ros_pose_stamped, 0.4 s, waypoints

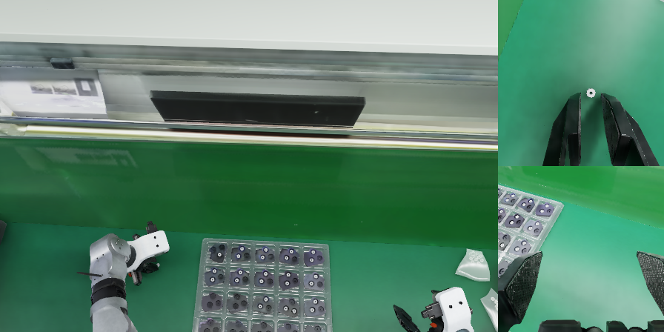R 229 -273 156, 72 35 -60, 38 -92 -8, 82. L 324 271 17, 14 -35 -93, -91 -42 2, 16. Camera 28 36 1013, 50 3 -87, 4 -100 -1
right_pose: {position: {x: 0.2293, y: -0.2732, z: 0.1564}, orientation: {x: -0.880, y: -0.154, z: -0.433, w: 0.122}}
right_gripper: {position: 0.0822}
left_pose: {position: {x: 0.3238, y: 0.2712, z: 0.0169}, orientation: {x: 0.828, y: -0.527, z: 0.155, w: 0.111}}
left_gripper: {position: 0.0161}

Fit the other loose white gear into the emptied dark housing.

right_pose: {position: {x: 0.2293, y: -0.2734, z: 0.1565}, orientation: {x: -0.880, y: -0.154, z: -0.433, w: 0.121}}
left_pose: {position: {x: 0.3242, y: 0.2730, z: 0.0114}, orientation: {x: 0.830, y: -0.525, z: 0.157, w: 0.108}}
left_gripper: {position: 0.0156}
